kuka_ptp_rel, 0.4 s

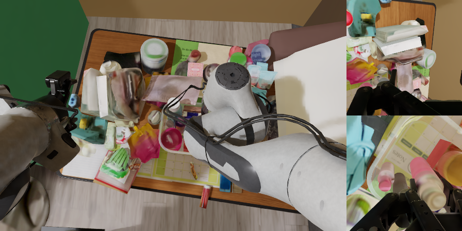R joints 17 -2 8 -146 2 145 -8, 403 -109 126, -2 3 -100, -50 86 4, 38. L joints -27 -60 13 -165 27 137 62, 380 231 371, 57 -5 -82, 82 -6 57, 87. Camera 148 -10 1034, 29 1 -96, 4 -100 0

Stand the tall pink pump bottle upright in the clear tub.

R: PTP_REL {A1 0.09, A2 1.63, A3 -0.06, A4 -0.19, A5 -0.44, A6 1.80, A7 0.41}
R: GRIP(0.2)
L: GRIP(87.6)
